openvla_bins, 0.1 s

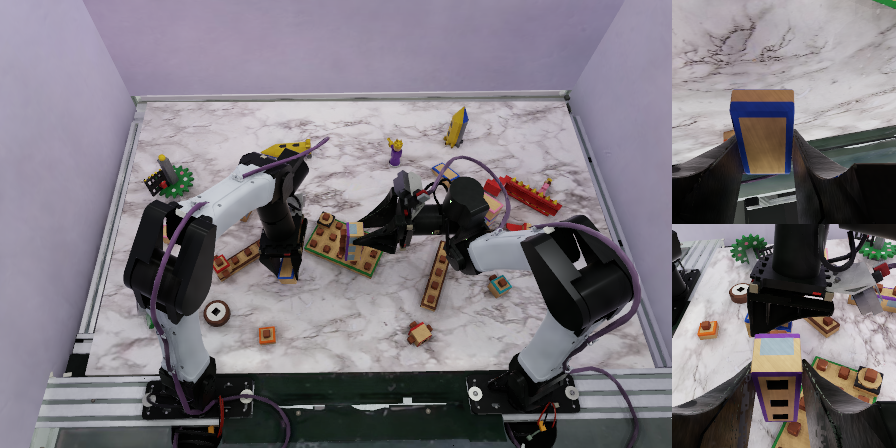R 44 15 899, -100 3 -4, -4 -84 54, 31. L -96 96 962, 15 64 75, 99 -4 -16, 31. Camera 944, 0 -50 -87

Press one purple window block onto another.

128 128 128 128 128 128 0 127 131 132 127 125 128 0
